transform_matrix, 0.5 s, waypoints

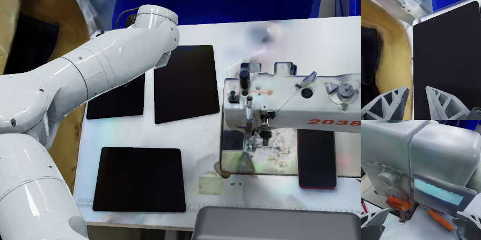R 259 -403 168, 75 32 -58, 40 -92 2, 79. L 541 387 91, 28 62 -73, 4 -77 -64, 20. Camera 3 -1 941, 40 21 -89, 10 -98 -19
right matrix: 0.525 0.402 0.750 0.259 0.249 -0.916 0.316 -0.403 0.814 0.021 -0.580 0.168; gripper: 0.079
left matrix: 0.960 0.037 0.279 0.541 -0.151 -0.769 0.621 0.387 0.238 -0.638 -0.733 0.091; gripper: 0.020

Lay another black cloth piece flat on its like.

left matrix: 0.964 -0.058 0.261 0.459 -0.197 -0.815 0.546 0.376 0.181 -0.577 -0.796 0.082
